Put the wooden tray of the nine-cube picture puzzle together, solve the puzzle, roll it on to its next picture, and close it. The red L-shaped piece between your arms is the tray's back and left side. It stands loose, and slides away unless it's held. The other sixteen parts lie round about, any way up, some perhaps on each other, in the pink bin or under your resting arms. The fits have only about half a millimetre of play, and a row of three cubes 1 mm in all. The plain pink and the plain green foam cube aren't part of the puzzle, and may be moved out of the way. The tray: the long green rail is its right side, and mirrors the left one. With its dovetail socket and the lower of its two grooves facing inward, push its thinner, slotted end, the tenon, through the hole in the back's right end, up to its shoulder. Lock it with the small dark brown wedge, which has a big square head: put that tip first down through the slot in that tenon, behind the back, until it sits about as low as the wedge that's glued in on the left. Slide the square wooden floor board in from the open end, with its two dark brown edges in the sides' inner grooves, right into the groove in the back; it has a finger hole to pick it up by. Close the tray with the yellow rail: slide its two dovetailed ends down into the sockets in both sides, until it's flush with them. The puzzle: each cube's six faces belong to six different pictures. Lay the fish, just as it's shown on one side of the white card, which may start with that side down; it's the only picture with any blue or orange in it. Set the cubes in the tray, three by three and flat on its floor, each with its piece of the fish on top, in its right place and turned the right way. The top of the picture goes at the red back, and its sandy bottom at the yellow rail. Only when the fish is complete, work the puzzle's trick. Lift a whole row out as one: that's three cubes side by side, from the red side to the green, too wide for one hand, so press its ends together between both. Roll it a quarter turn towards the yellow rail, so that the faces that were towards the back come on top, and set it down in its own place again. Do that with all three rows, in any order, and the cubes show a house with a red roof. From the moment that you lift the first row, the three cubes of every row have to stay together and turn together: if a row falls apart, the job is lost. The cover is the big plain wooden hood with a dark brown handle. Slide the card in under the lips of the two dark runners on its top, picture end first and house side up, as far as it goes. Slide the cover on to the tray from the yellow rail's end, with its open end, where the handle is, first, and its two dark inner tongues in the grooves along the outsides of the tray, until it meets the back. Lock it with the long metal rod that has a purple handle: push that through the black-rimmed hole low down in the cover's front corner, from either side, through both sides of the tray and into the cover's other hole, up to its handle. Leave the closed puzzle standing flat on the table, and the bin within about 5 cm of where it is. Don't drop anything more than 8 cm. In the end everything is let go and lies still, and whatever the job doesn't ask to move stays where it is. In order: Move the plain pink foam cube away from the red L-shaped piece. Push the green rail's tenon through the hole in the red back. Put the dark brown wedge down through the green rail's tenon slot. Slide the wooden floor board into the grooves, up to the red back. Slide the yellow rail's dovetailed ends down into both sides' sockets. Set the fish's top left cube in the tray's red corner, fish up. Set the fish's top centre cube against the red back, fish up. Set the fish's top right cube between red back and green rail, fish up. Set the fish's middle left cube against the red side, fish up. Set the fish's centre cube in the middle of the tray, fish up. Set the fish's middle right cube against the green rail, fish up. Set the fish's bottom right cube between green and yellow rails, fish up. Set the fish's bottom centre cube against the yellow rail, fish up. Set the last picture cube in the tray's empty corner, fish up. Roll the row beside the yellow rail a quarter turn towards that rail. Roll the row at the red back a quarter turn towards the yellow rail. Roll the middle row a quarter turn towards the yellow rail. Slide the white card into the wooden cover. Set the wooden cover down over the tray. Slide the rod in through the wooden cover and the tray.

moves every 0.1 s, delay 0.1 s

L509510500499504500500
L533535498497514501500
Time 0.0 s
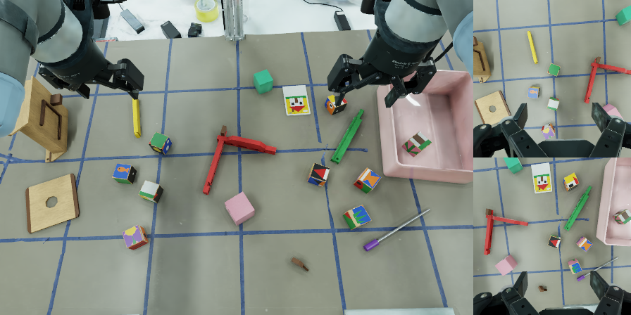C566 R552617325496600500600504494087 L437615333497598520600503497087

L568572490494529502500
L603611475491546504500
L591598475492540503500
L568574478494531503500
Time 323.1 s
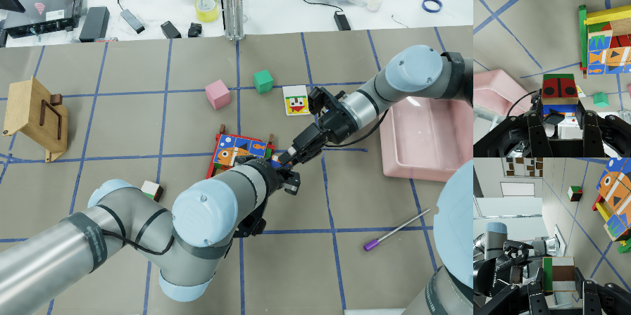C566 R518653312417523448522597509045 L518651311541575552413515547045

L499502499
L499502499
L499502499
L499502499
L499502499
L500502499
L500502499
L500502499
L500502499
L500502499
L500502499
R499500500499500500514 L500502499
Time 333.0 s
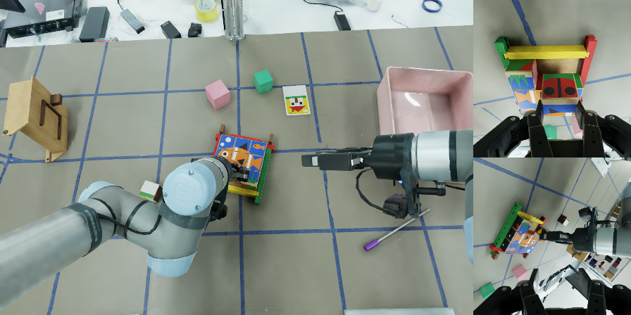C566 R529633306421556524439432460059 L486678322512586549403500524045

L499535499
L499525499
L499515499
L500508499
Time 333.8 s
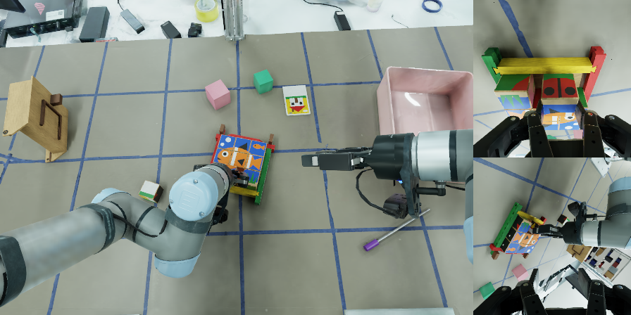C566 R529633306421556524439432460059 L486687322512586549403500524045

L500498500
L500498500
hold
L500498500
L500498500
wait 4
L501501501
L501501503
L502502504
L502503506
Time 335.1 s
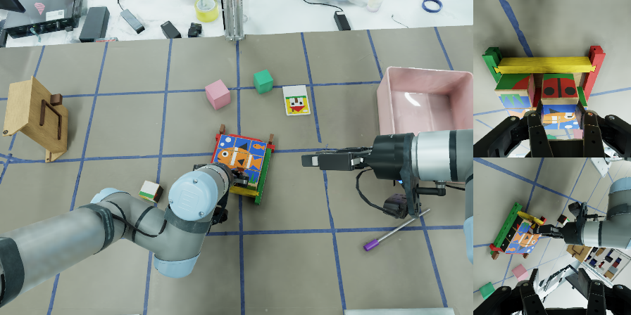C566 R529633306421556524439432460059 L486686322512586549403500524045

L502503506
L501503505
L501503503
L501504502
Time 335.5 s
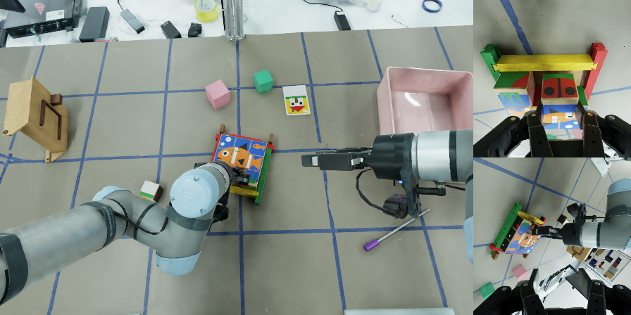C566 R529633306421556524439432460059 L487687323512586549403500524045

L501504501
L500504501
L500504501
L500504501
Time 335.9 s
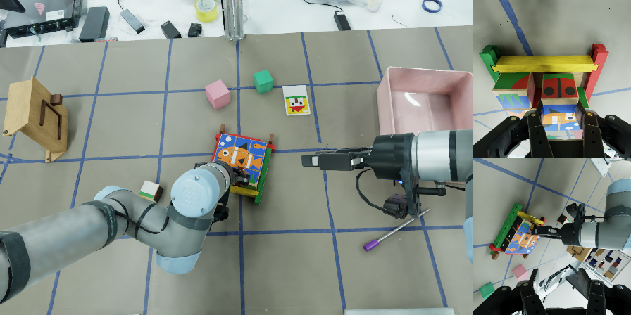C566 R529633306421556524439432460059 L487688324512586549403500524045

L500505501
L500505501
L500505500
L500505500
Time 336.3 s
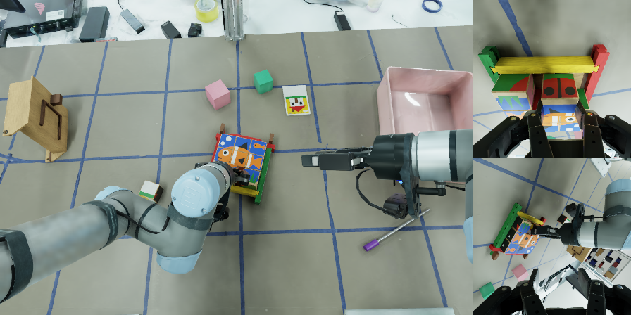C566 R529633306421556524439432460059 L487688324512586549403500524045

L500506500
L500506500
L500506500
L500506500
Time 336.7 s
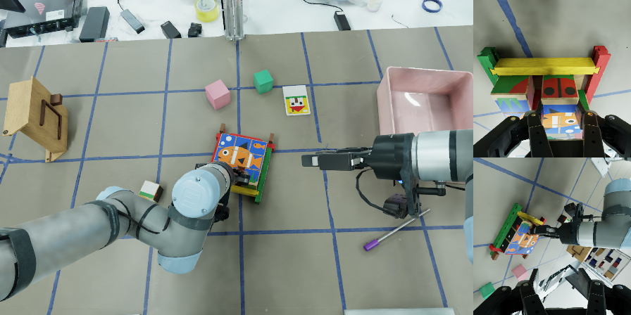C566 R529633306421556524439432460059 L487690324512586549403500524045

L500505500
L500504499
L500503499
L500503499
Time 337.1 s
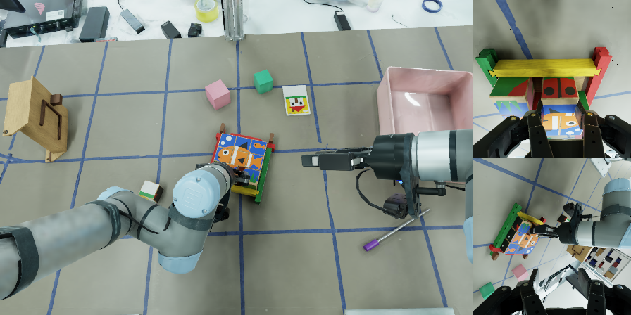C566 R529633306421556524439432460059 L487690324512586549403500524045

L500503499
L500502499
L500502500
hold
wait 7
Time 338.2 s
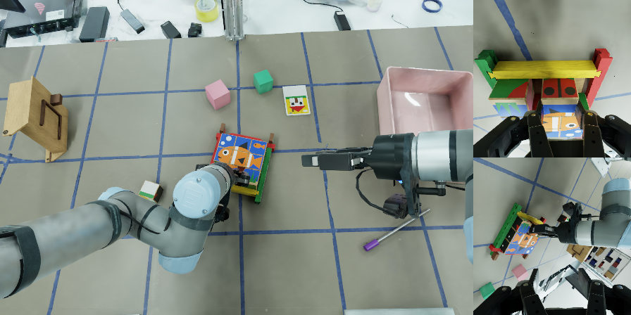C566 R529633306421556524439432460059 L487691324512586549403500524045

hold
L500500500500500500514
L500500500500500500505
L500500500500500500505
L500500500500500500505
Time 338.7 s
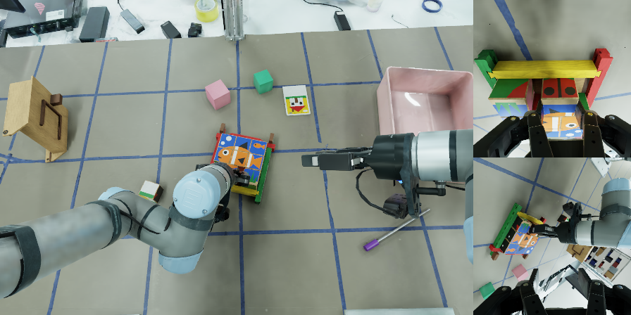C566 R529633306421556524439432460059 L487691324512586549403500524045

hold
hold
hold
hold
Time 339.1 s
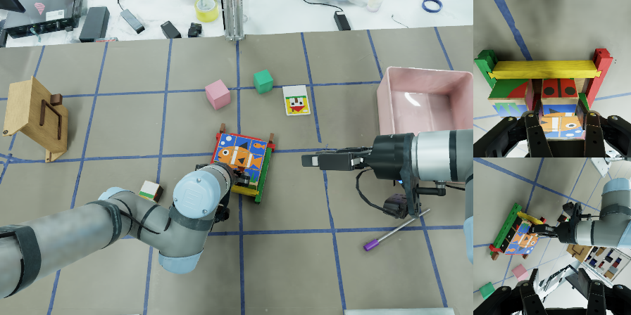C566 R529633306421556524439432460059 L487691324512586549403500524050

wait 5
L500490500
L500480500
L497461499
L493444499
L482431497
L471423495
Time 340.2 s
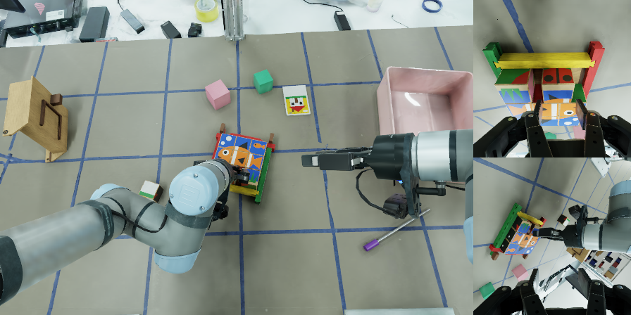C566 R529633306421556524439432460059 L486681324512586549403500524050

L474437495500500500516
L480454496500500500516
L488472497500500500516
L494485498500500500516
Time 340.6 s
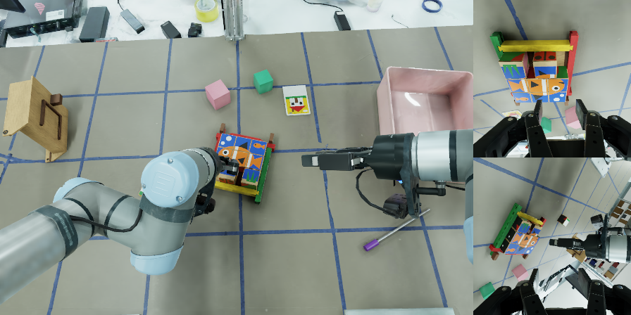C566 R529633306421556524439432460059 L480667323512586549403500524061

L497492500500500500505
L499496500
hold
hold
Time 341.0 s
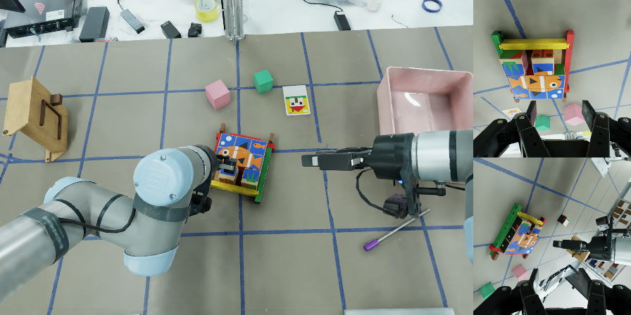C566 R529633306421556524439432460059 L479665323512586549403500524066

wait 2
L496502501499499499500
L487509503495494497500
L472520505488487495500
L455531505480478491500
L439540504472468488500
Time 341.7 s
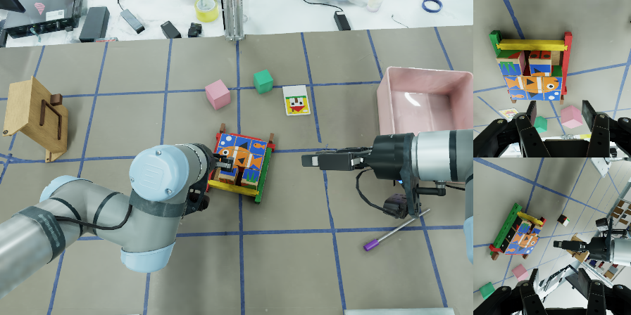C566 R529633306421556524439432460059 L475667324511589545402503518066

L426546500466459484500
L417546494460451481500
L412543486457444479500
L413536480455439477500
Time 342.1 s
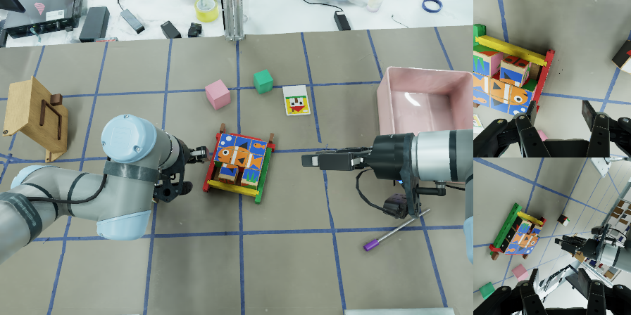C566 R529633306421556524439432460059 L454679323513598517405518474066

L417528475455437476500
L425518473456437476500
L435509473459440477500
L446502476463446479500
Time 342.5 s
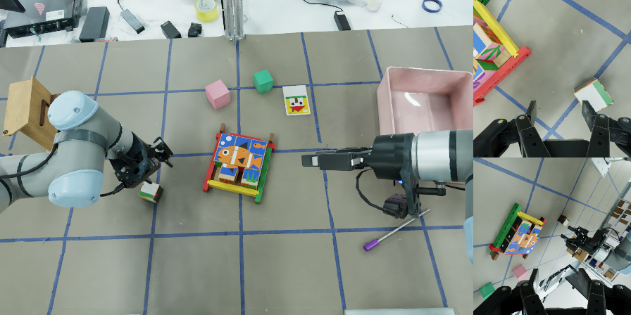C566 R529633306421556524439432460059 L437685318528596494431516429066

L458497481469455483500
L470496486477466487500
L481496491485478492500
L489498495491487495500
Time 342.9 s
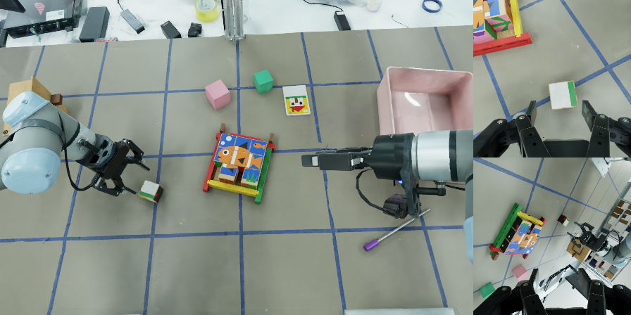C566 R529633306421556524439432460059 L428684314544588485462503408066

L495499497495494497500
L498500499498497499500
hold
hold
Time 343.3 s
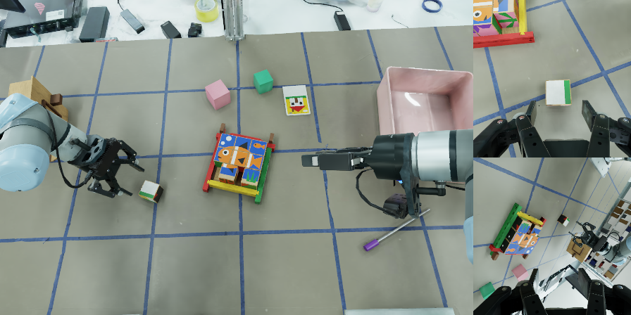C566 R529633306421556524439432460059 L426684313547587484467500406066

hold
hold
L505512498
L516532494
L522541491
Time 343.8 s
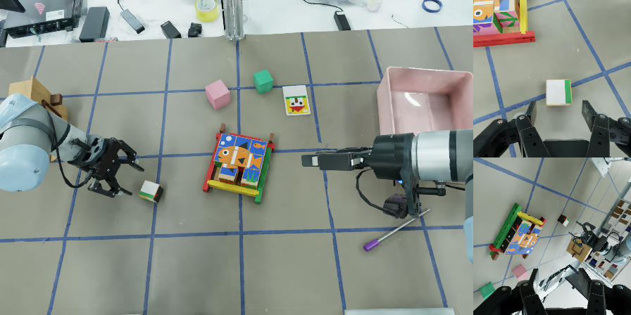C566 R529633306421556524439432460059 L427685313547587484467500405066

L520536491
L515526493
L509515495
L505508497
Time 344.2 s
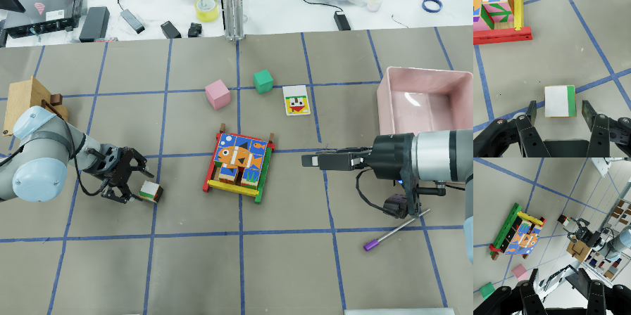C566 R529633306421556524439432460059 L431693311547587484467500405066

L503504498
L502502499
hold
hold
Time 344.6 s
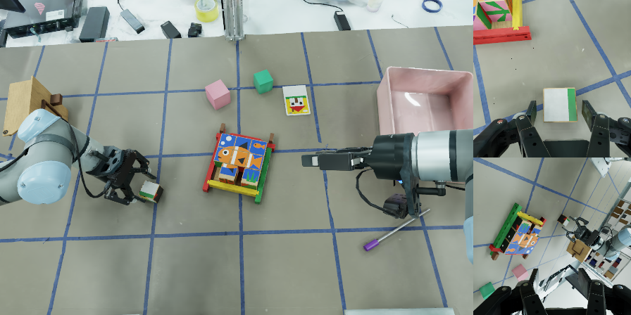C566 R529633306421556524439432460059 L432694311547587484467500405066

hold
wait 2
L499500500499500500460
L499500500499500500460
L499500500500500500460
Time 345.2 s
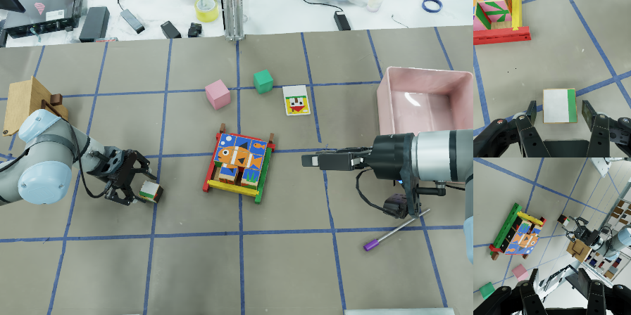C566 R529633306421556524439432460059 L432694311547587484467500405066

hold
L499500501500500500460
L499500501500500500460
L499500501500500500460
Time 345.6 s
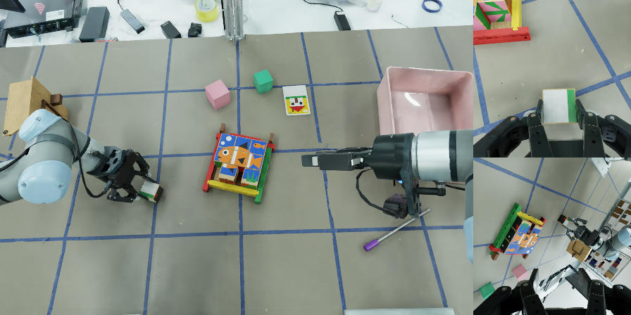C566 R529633306421556524439432460059 L432694311547587483467500405045

L499500501500500500460
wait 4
L499487500
L499475500
L499462501
L499454501
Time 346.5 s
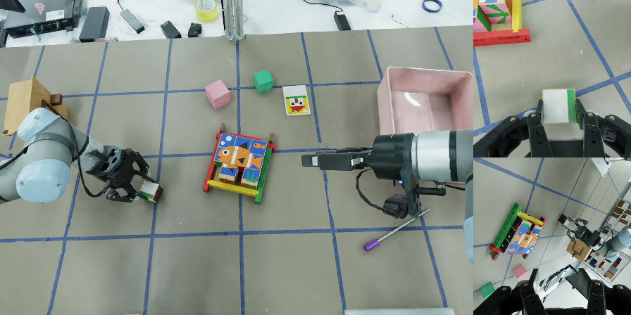C566 R529633306421556524439432460059 L432690310547587483467499405045

L499462501
L499473501
L499484501
L499491501
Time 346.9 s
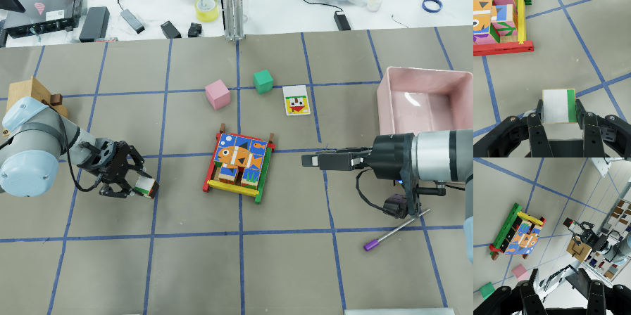C566 R529633306421556524439432460059 L432682311547587483467499405045

L499495501
L499498501
hold
hold
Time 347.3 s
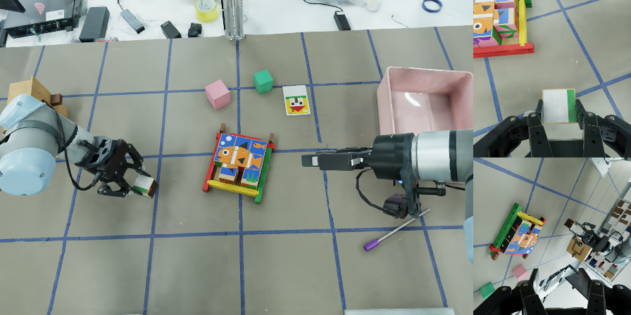C566 R529633306421556524439432460059 L432682311547587483467499405045

hold
L501500500499499499490
L505501495495495498490
L512501489489491495490
L521501481480485492490
L530500474471479489490
L537496469462473486490
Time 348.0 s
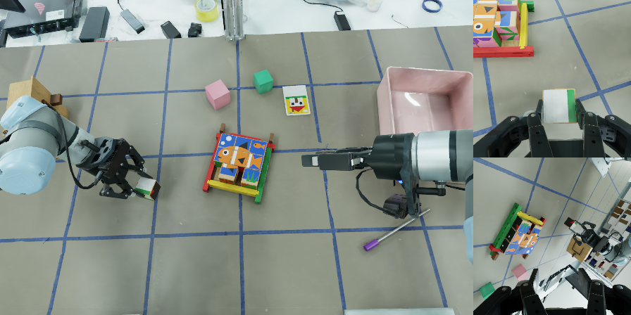C566 R529633306421556524439432460059 L436682307554581477478487403045

L543491466453468485490
L547484466445463485490
L550477468437461485490
L550469474430459486490
